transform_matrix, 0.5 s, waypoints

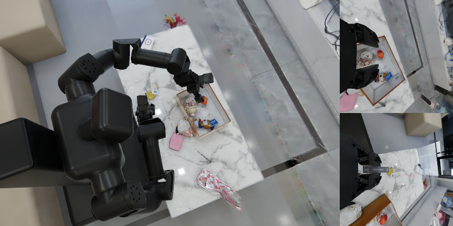R 212 208 154, 20 61 -77, 95 -32 0, 23. L 540 158 172, 46 -18 -87, -37 -93 0, 63. Camera 179 -232 1457, 11 26 -96, 93 -36 0
right matrix: 0.242 0.949 0.203 0.212 0.730 -0.316 0.606 0.208 0.639 0.001 -0.769 0.154; gripper: 0.023
left matrix: 0.807 -0.371 0.459 0.540 -0.322 -0.929 -0.184 0.158 0.495 0.000 -0.869 0.172; gripper: 0.063

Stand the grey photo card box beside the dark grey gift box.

right matrix: 0.216 0.962 0.170 0.202 0.755 -0.274 0.595 0.215 0.619 0.000 -0.785 0.053; gripper: 0.016
left matrix: 0.804 -0.378 0.460 0.540 -0.332 -0.926 -0.182 0.156 0.494 -0.006 -0.869 0.174
